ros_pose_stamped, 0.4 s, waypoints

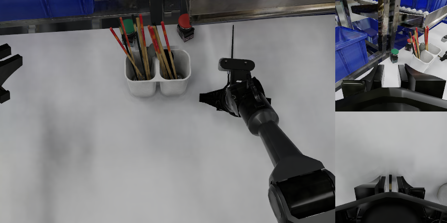R 462 -183 15, 28 -1 -96, 7 100 1, 22. L 466 276 262, 65 -63 -44, -66 -75 9, 21. Camera 108 -30 1019, 31 0 -95, 1 -100 0
right_pose: {position: {x: 0.4623, y: -0.1832, z: 0.0152}, orientation: {x: 0.035, y: 0.989, z: 0.001, w: 0.141}}
right_gripper: {position: 0.0215}
left_pose: {position: {x: 0.4664, y: 0.2759, z: 0.2621}, orientation: {x: 0.801, y: -0.277, z: 0.481, w: 0.225}}
left_gripper: {position: 0.0210}

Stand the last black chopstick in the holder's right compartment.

right_pose: {position: {x: 0.4584, y: -0.1840, z: 0.0082}, orientation: {x: 0.043, y: 0.990, z: -0.001, w: 0.134}}
right_gripper: {position: 0.0000}
left_pose: {position: {x: 0.4662, y: 0.2761, z: 0.2621}, orientation: {x: 0.801, y: -0.277, z: 0.480, w: 0.225}}
left_gripper: {position: 0.0214}
